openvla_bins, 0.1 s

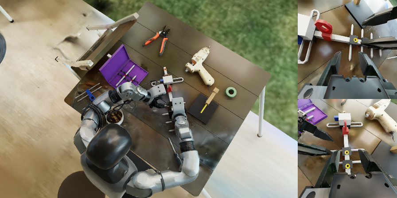R 124 31 1217, -8 -50 86, 99 -11 3, 45. L 64 18 1241, 69 25 68, 22 82 -53, 43. Camera 1237, -1 -29 -96

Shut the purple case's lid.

131 123 119 128 132 136 143 119 122 128 133 127 117 138
